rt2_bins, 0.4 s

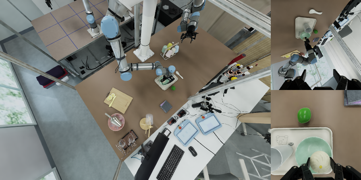R 567 -153 89, 0 0 -100, -3 -100 0, 64. L 446 178 442, 48 -80 -35, 85 34 40, 88. Camera 701 -768 1222, -23 19 -95, 64 77 0

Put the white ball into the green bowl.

0 128 128 107 128 128 128 185 128 128 128 128 128 128 0
